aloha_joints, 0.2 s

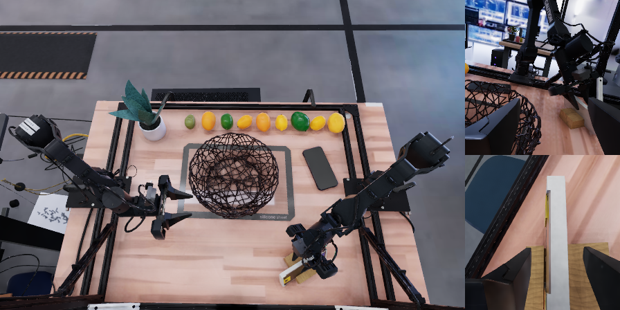R joints 37 88 39 -2 -13 18, -249 -195 82, -54 35 -76, 81 47 -35, 39. L joints -37 66 16 50 -39 -13, -107 142 237, 3 -100 0, -97 -3 22, 52. Camera -308 14 1038, 41 1 -91, 1 -100 0
[-0.637, 1.148, 0.286, 0.866, -0.678, -0.230, 0.66, 0.644, 1.535, 0.678, -0.034, -0.224, 0.307, 0.49]

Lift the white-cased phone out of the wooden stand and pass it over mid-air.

[-0.660, 1.223, 0.344, 0.881, -0.717, -0.240, 0.66, 0.651, 1.565, 0.681, -0.003, -0.220, 0.312, 0.45]
